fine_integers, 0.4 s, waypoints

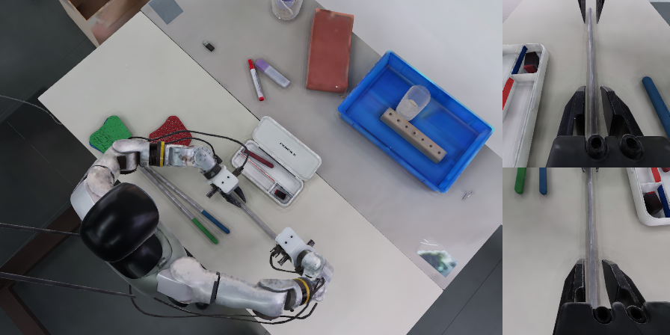R 235 -242 30, 4 62 -78, 100 -7 -1, 19. L 244 -84 28, -6 -87 -50, -100 6 1, 16. Camera 65 -269 1431, 19 16 -97, 65 -76 1
23470,-24249,3044,-19111,-17679,-6530,1887,24432,-8396,2830,15245,-16134,8727,1584

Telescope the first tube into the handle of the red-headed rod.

23291,-23777,1494,-19145,-17678,-6512,1920,24485,-8511,794,15334,-16284,8682,1552
